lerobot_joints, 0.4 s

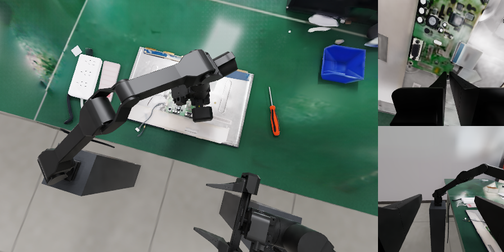R joints 68 24 20 5 -22 1, 40 -89 279, 1 100 3, 100 -1 -1, 85. L joints -45 144 127 -72 2 -157, 347 -1 30, 1 -5 -100, 92 38 -1, 4. Camera 89 -39 781, 21 6 -98, 28 -96 0
{"right_j1.pos": 67.5, "right_j2.pos": 24.1, "right_j3.pos": 20.3, "right_j4.pos": 5.5, "right_j5.pos": -22.0, "right_j6.pos": 1.0, "right_grip.pos": 99, "left_j1.pos": -44.7, "left_j2.pos": 143.6, "left_j3.pos": 127.5, "left_j4.pos": -71.7, "left_j5.pos": 1.5, "left_j6.pos": -157.3, "left_grip.pos": 4}

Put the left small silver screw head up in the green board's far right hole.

{"right_j1.pos": 67.5, "right_j2.pos": 24.1, "right_j3.pos": 20.3, "right_j4.pos": 5.5, "right_j5.pos": -22.0, "right_j6.pos": 1.0, "right_grip.pos": 99, "left_j1.pos": -44.7, "left_j2.pos": 143.3, "left_j3.pos": 126.3, "left_j4.pos": -70.7, "left_j5.pos": 1.4, "left_j6.pos": -157.5, "left_grip.pos": 1}
